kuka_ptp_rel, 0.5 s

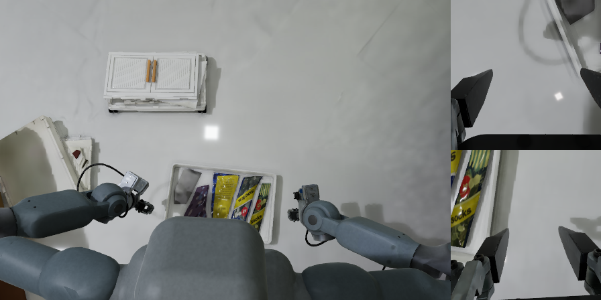R joints -33 18 -53 120 100 -24 47, 259 -265 153, 19 3 -98, 16 -99 0, 51. L joints 4 -16 83 -117 -87 30 -29, 272 275 152, 18 -9 -98, -47 -88 -1, 83. Camera 36 -27 1518, 30 2 -95, 5 -100 0

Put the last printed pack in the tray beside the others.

END
